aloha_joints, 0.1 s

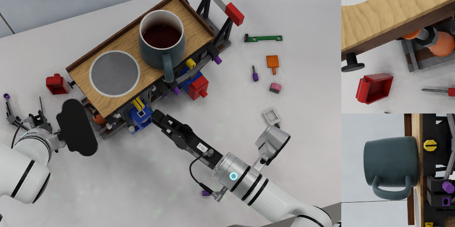R joints 13 112 -159 -51 -128 56 257, 395 -36 140, 81 58 1, 0 1 -100, 22. L joints -39 -107 120 69 -22 -63 40, 472 184 39, 48 2 -88, -88 -9 -48, 0. Camera 166 10 922, 28 -9 -96, -29 -96 0
[-0.675, -1.865, 2.086, 1.212, -0.383, -1.099, 0.696, 0.00, 0.230, 1.958, -2.770, -0.892, -2.231, 0.974, 4.485, 0.36]

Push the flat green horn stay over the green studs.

[-0.957, -1.813, 2.006, 0.803, -0.759, -1.080, 1.083, 0.00, 0.220, 1.962, -2.763, -0.888, -2.248, 0.968, 4.493, 0.35]
